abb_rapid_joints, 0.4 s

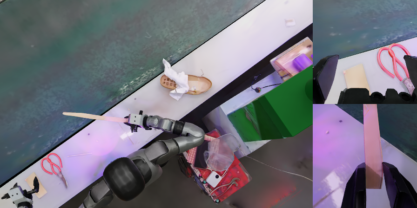R joints 15 -63 7 -43 48 24 9, 206 -102 72, 58 64 -50, 73 -68 -2, 20. L joints 19 77 45 25 -40 26 -67, 232 406 143, 76 -27 -60, -33 -95 1, 81. Camera 9 -138 1468, 13 -9 -99, -59 -81 0
T_ROB_R: MoveAbsJ [15.2,-63.0,7.2,-43.5,48.4,23.7,9.2], vmax, fine, tool0;
T_ROB_R: g_MoveTo 19.6;
T_ROB_L: MoveAbsJ [18.9,77.2,44.8,24.9,-40.4,26.4,-67.2], vmax, fine, tool0;
T_ROB_L: g_MoveTo 81.4;

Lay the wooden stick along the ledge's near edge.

T_ROB_R: MoveAbsJ [-3.9,-54.5,24.4,-43.4,43.0,34.7,6.5], vmax, fine, tool0;
T_ROB_R: g_MoveTo 0.0;
